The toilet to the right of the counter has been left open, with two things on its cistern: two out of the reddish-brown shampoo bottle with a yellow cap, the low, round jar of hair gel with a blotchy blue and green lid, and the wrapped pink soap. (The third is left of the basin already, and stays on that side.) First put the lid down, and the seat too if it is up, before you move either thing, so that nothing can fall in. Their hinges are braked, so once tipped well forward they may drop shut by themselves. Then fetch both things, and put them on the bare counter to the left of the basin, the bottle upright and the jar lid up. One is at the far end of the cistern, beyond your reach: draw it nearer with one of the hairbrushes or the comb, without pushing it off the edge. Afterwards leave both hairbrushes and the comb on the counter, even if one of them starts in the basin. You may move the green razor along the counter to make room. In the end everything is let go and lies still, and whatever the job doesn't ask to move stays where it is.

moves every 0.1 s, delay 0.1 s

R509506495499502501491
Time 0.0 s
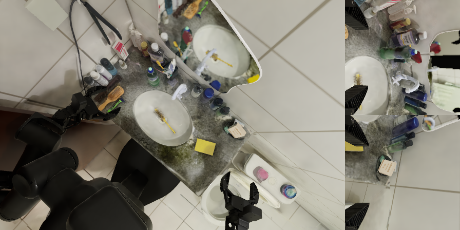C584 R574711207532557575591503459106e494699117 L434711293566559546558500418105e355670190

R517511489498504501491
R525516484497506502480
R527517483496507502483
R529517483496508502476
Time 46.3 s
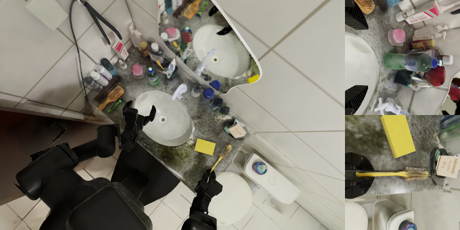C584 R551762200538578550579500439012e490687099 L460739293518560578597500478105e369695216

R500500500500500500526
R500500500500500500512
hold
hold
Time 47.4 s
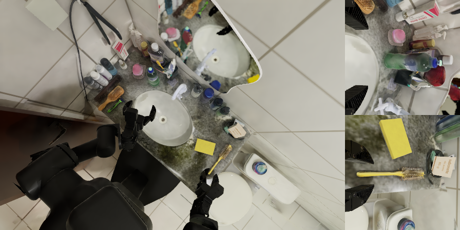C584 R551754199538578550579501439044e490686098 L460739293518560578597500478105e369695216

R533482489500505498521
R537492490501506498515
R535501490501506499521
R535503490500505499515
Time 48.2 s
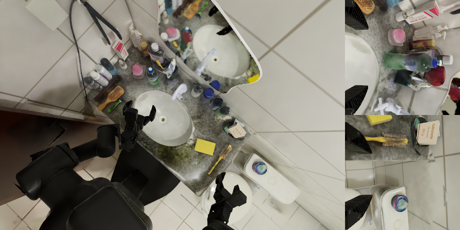C584 R576751192546577545570500428084e496691104 L460739293518560578597500478105e369695216

R535509497500506499513
R535510498501506499509
R534511499501506499510
R532513500500507499506
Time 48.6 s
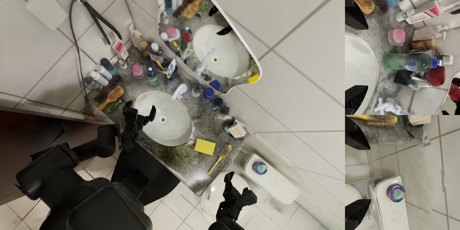C584 R589755191550576541563500423098e502694109 L460739293518560578597500478105e369695216

R532514502500507499506
R531516504501506500500
R530517505501506500500
R529517505500507500500
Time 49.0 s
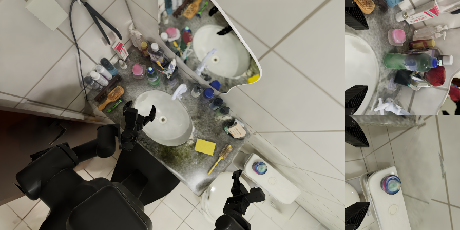C584 R602761192555575537556500417104e507698116 L460739293518560578597500478105e369695216

R529517506500507500500
R528518507501506499500
R526517507501506499500
R520515506501505500500
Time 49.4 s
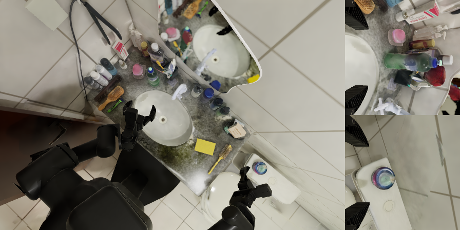C584 R614768194559575532548499412104e513700125 L460739293518560578597500478105e369695216

R518511505500504500500
R510506502
R508505503500502500500
R509506502
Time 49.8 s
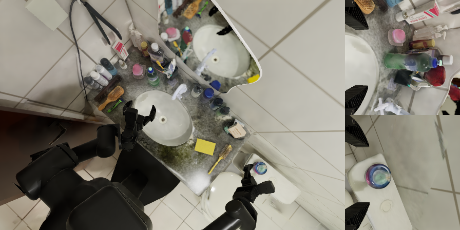C584 R620772195560574529544499410104e517701130 L460739293518560578597500478105e369695216

R508506502500502500500e509498503
R507504501e508498501
R507504500500501500500
R506503501
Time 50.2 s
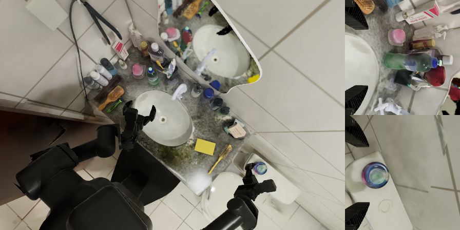C584 R623774196561574528542500409104e519701132 L460739293518560578597500478105e369695216

R505503501500502500500
R505503501
R504503501
R503501500
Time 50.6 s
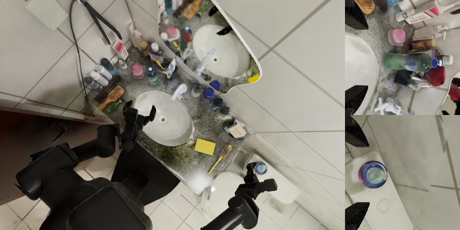C584 R625776196561574527540500408104e521701134 L460739293518560578597500478105e369695216

hold
hold
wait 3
R504509502
R509519504
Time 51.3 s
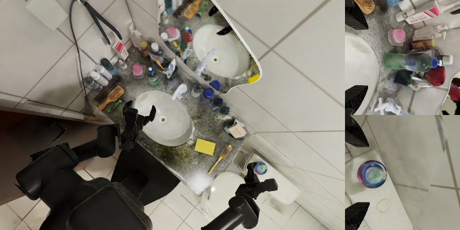C584 R625776196562574527540500408104e522700135 L460739293518560578597500478105e369695216

R511524505
R511524505
R511524505
R511525505
